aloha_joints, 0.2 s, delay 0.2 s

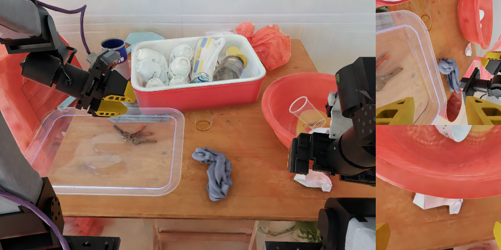R joints 1 30 25 -58 5 10, 147 -242 82, 44 -8 -89, -17 -98 0, 89. L joints 11 98 60 -63 57 28, 275 141 123, 5 -85 -53, -22 -53 82, 42. Camera -181 -14 499, 72 4 -69, 4 -100 -2
[0.189, 1.708, 1.041, -1.098, 0.994, 0.489, 0.45, 0.015, 0.525, 0.429, -1.014, 0.081, 0.170, 0.96]

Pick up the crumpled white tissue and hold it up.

[0.032, 1.610, 1.097, -1.127, 1.073, 0.431, 0.51, 0.011, 0.527, 0.426, -1.022, 0.082, 0.160, 0.96]
